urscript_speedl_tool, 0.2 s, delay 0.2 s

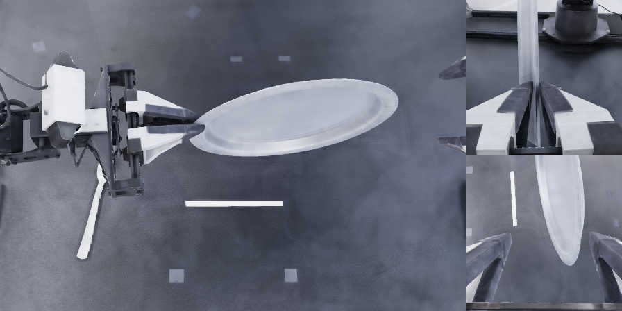R 210 476 191, -78 61 14, 10 -10 99, 61. L -50 570 208, 98 16 12, 12 1 -99, 4. Camera 785, -1 96 28, 100 1 0

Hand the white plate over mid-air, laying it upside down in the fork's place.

speedl(in_tool([-0.003, 0.075, 0.089, 0.13, 0.01, -0.11]), a=5) # right
rq_move(105) # right
speedl(in_tool([-0.001, 0.002, 0.000, 0.00, 0.00, 0.00]), a=5) # left
rq_move(255) # left
